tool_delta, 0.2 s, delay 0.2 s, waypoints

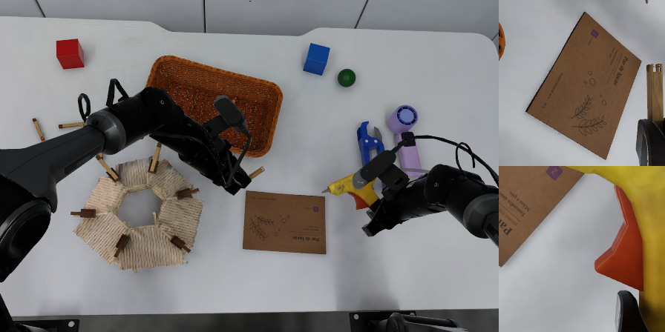R 308 764 237, -11 98 16, 77 -2 64, 29. L 39 698 267, 66 74 -14, 39 -50 -77, 6. Camera 862, 7 92 38, 100 -7 0

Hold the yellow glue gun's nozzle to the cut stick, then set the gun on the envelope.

R554456483505508516471 L499500501500500500494
